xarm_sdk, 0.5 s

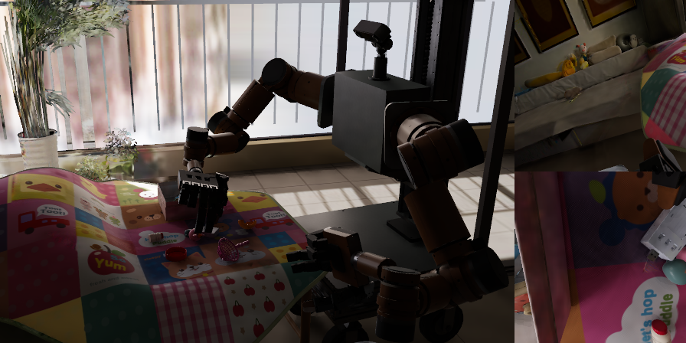R 514 -32 45, 2 16 -99, -71 -69 -12, 90, tips -94 -64 157, -132 -158 153, -107 -178 151, -37 -90 43, -19 -109 35. L 429 512 100, 91 2 -40, 16 -94 31, 151, tips -95 46 167, -184 208 114, -159 232 111, -37 91 42, -19 109 34. Camera 942 1615 843, -32 -88 -34, -94 34 0
right.set_servo_cartesian([514.1, -32.2, 45.4, -172.8, 5.8, -45.0])
right.set_gripper_position(509)
right.move_thumb(-93.6, -63.9, 156.9)
right.move_index(-131.5, -158.3, 152.9)
right.move_middle(-106.6, -177.7, 150.8)
right.move_ring(-37.0, -90.1, 42.7)
right.move_little(-18.9, -108.9, 34.6)
left.set_servo_cartesian([429.2, 512.4, 100.4, 142.3, -59.3, 43.0])
left.set_gripper_position(850)
left.move_thumb(-94.7, 46.3, 166.9)
left.move_index(-183.7, 208.1, 114.4)
left.move_middle(-159.4, 231.5, 111.0)
left.move_ring(-37.1, 90.6, 42.4)
left.move_little(-18.9, 109.4, 34.0)

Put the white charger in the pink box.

right.set_servo_cartesian([513.9, -32.4, 22.7, -172.9, 6.1, -45.1])
right.set_gripper_position(502)
right.move_thumb(-93.4, -64.6, 156.4)
right.move_index(-131.8, -158.7, 152.8)
right.move_middle(-106.9, -178.1, 150.7)
right.move_ring(-37.1, -90.3, 43.0)
right.move_little(-19.1, -109.1, 34.6)
left.move_thumb(-94.3, 46.1, 167.0)
left.move_index(-183.7, 208.0, 114.5)
left.move_middle(-159.2, 231.3, 111.3)
left.move_ring(-37.4, 90.8, 41.8)
left.move_little(-19.0, 109.5, 33.8)
